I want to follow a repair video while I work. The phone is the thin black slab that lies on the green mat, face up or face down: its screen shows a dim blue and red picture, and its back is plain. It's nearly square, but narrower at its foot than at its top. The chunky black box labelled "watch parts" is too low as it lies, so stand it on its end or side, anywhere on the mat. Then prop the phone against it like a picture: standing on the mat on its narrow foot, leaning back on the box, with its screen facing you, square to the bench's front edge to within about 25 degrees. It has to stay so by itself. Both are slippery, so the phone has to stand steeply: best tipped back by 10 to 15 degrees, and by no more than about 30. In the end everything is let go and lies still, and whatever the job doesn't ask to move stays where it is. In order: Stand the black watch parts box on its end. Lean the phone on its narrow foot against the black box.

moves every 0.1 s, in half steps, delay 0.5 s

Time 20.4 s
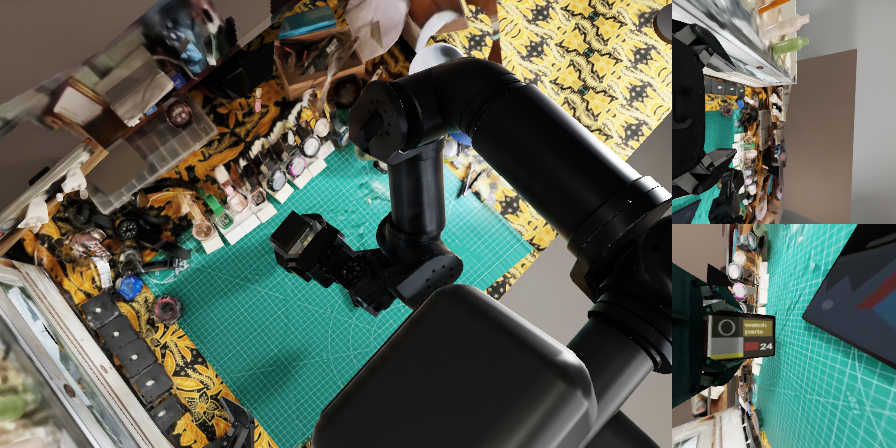C578 R478740298440563549437501422068e529647319 L446692229444528578581499559107e527646124

R498498496
R498498496
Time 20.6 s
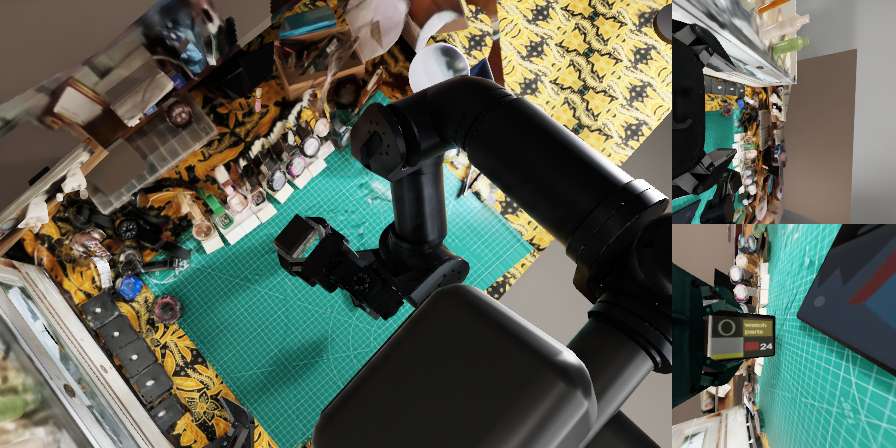C578 R479741297438559552437501423068e529651316 L446692229444528578581499559107e527646124

R498498496
R498498496
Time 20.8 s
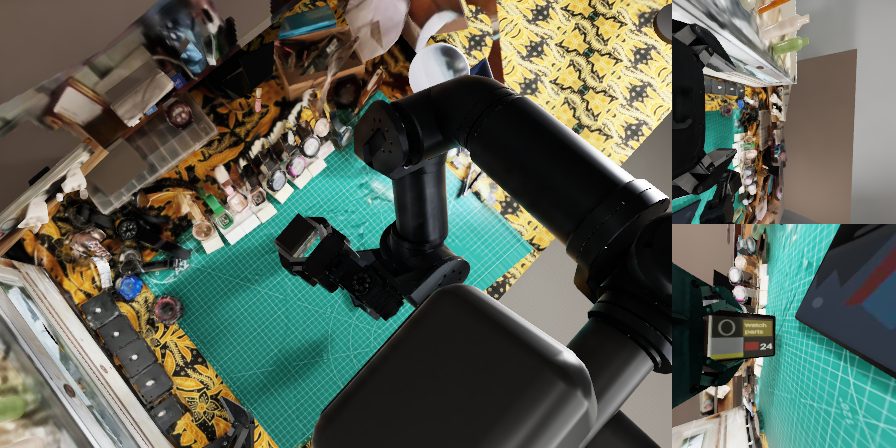C578 R479741297438559552436501423068e530652316 L446692229444528578581499559107e527646124

R498498496
hold
R500508497
R498514499
R500516500
R498516499e536522508
R498516499e542526510
R504518508
R502514504
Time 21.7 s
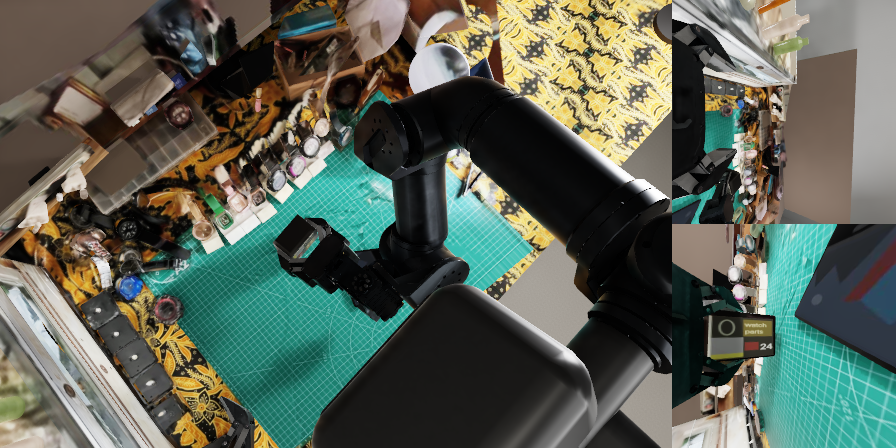C578 R479742297438559551436500423068e530652316 L446692229444528578581499559107e527646124

R502508501500500500539
R503506502501500498539e514506505
